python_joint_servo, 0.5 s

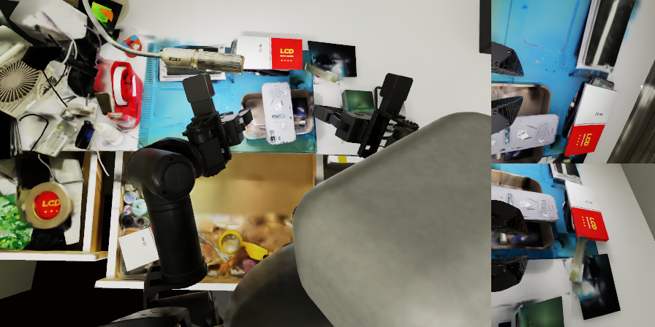R joints 24 -4 -5 -131 -55 58 -26, 365 -143 56, 64 26 -73, -17 -87 -46, 27. L joints 3 2 -2 -122 56 81 36, 397 60 63, 48 -34 -80, -13 -94 33, 27. Camera 140 100 882, 16 -4 -99, -23 -97 0
right.servo_j([0.419, -0.073, -0.090, -2.287, -0.967, 1.008, -0.453])
right.gripper.move(0.027)
left.servo_j([0.050, 0.036, -0.042, -2.125, 0.976, 1.417, 0.626])
left.gripper.move(0.027)

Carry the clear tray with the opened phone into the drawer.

right.servo_j([0.406, -0.179, 0.055, -2.154, -0.974, 0.795, -0.460])
right.gripper.move(0.026)
left.servo_j([0.059, 0.152, -0.188, -2.015, 0.989, 1.198, 0.607])
left.gripper.move(0.026)
